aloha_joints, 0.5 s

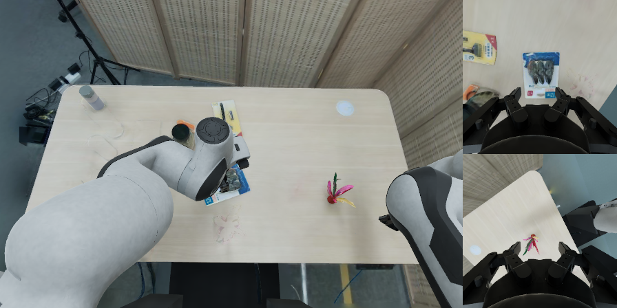R joints -16 -25 -6 -148 -3 123 54, 364 -400 262, 0 0 -100, -88 48 0, 85. L joints -23 13 -1 -134 2 149 -3, 475 37 94, 2 0 -100, -92 -38 -2, 78. Camera 224 -4 882, 38 0 -92, 4 -100 1
[-0.398, 0.230, -0.025, -2.346, 0.030, 2.595, -0.054, 0.91, -0.286, -0.440, -0.100, -2.588, -0.052, 2.143, 0.938, 1.00]

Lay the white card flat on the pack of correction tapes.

[-0.353, -0.102, -0.020, -2.469, 0.003, 2.369, 0.037, 0.92, -0.286, -0.440, -0.100, -2.588, -0.052, 2.143, 0.938, 1.00]
